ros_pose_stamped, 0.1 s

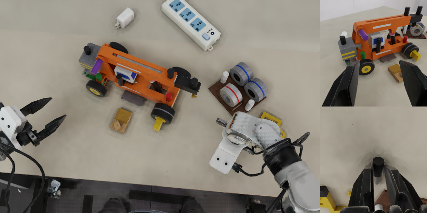R 306 -149 19, 10 -3 -99, 36 93 1, 12. L 275 254 162, 76 -62 -21, -63 -77 -1, 47. Camera 60 -6 935, 32 5 -95, 15 -99 0
right_pose: {position: {x: 0.3059, y: -0.1491, z: 0.0190}, orientation: {x: 0.184, y: 0.981, z: -0.005, w: 0.054}}
right_gripper: {position: 0.0121}
left_pose: {position: {x: 0.2751, y: 0.2540, z: 0.1621}, orientation: {x: 0.731, y: -0.263, z: 0.594, w: 0.210}}
left_gripper: {position: 0.0474}

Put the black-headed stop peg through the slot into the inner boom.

right_pose: {position: {x: 0.2976, y: -0.1408, z: 0.0418}, orientation: {x: 0.201, y: 0.979, z: 0.001, w: 0.024}}
right_gripper: {position: 0.0000}
left_pose: {position: {x: 0.2752, y: 0.2541, z: 0.1620}, orientation: {x: 0.731, y: -0.263, z: 0.594, w: 0.210}}
left_gripper: {position: 0.0483}
